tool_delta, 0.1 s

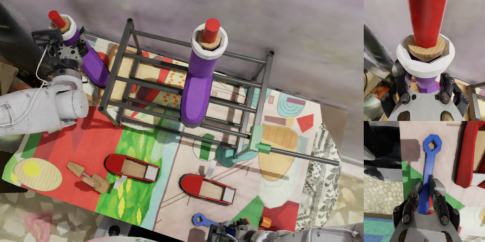R 134 938 -124, -45 89 11, 24 0 97, 21. L -337 815 459, -10 16 98, 99 -5 11, 67. Camera 960, 0 98 22, 100 0 0

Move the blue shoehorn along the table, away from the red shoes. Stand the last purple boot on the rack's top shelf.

R501506471503500495479 L536507492494501500459
